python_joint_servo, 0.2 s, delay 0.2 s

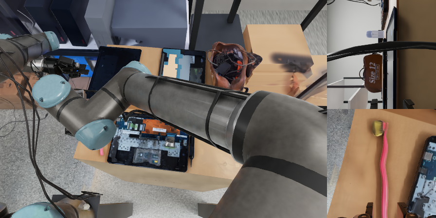R joints 141 -64 98 -123 -89 221, 273 251 73, -3 0 -100, 17 -99 0, 34. L joints 107 -27 66 -43 -158 87, 594 364 14, -9 -100 -2, 0 2 -100, 34. Camera 68 1 762, 41 1 -91, 1 -100 -1
right.servo_j([2.457, -1.120, 1.714, -2.141, -1.549, 3.863])
right.gripper.move(0.034)
left.servo_j([1.863, -0.470, 1.158, -0.747, -2.757, 1.518])
left.gripper.move(0.034)

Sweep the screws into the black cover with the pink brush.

right.servo_j([2.508, -1.221, 1.757, -2.085, -1.547, 3.913])
left.servo_j([1.897, -0.484, 1.096, -0.663, -2.723, 1.522])
